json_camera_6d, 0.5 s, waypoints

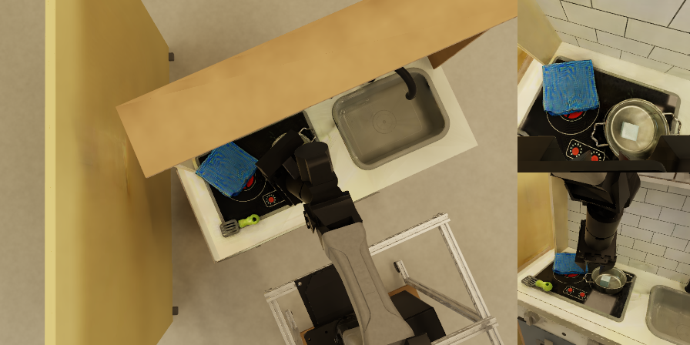R 62 13 960, -43 -32 84, 71 -70 10, 35. Camera 1032, 0 -6 -100
{"arm": {"position": [0.062, 0.013, 0.960], "rotation": [-0.555, -0.641, -0.530, 0.712, -0.695, 0.095], "gripper": 0.035}}

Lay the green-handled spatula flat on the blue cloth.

{"arm": {"position": [0.024, 0.056, 0.943], "rotation": [-0.738, -0.206, -0.642, 0.181, -0.978, 0.105], "gripper": 0.040}}
